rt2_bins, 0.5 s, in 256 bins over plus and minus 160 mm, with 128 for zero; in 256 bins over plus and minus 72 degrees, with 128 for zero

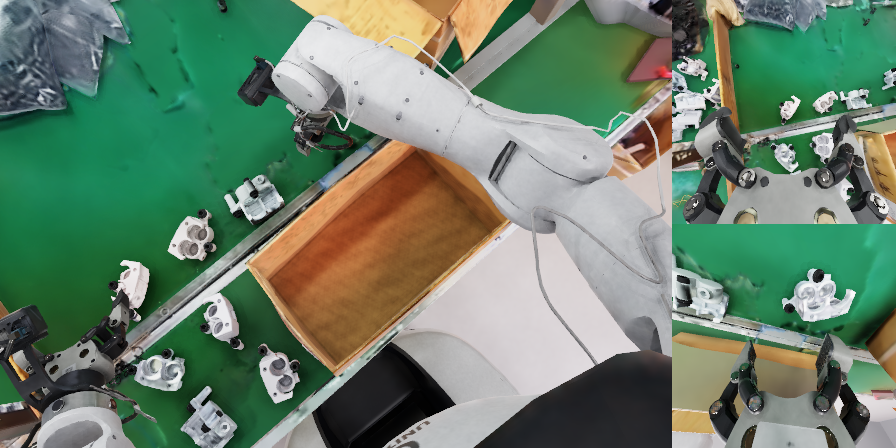R 536 -201 103, 6 0 -100, 37 -93 3, 90. L 461 244 248, 81 -13 -57, -13 -99 3, 120. Camera 229 -9 958, 18 -13 -98, -60 -80 0

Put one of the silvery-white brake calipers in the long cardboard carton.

0 152 121 139 97 130 203 65 128 128 128 128 128 128 0
